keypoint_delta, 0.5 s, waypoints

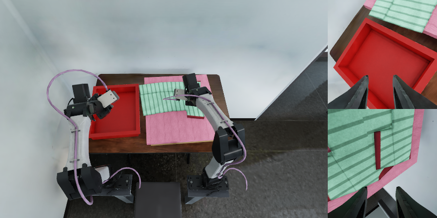R 175 796 585, 16 80 58, 8 -60 80, 33. L -250 733 483, 28 72 63, 63 36 -69, 30. Camera 1009, 2 85 53, 100 -2 0

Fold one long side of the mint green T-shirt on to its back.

R519503491478524389481566417 L480503460536490481519513485
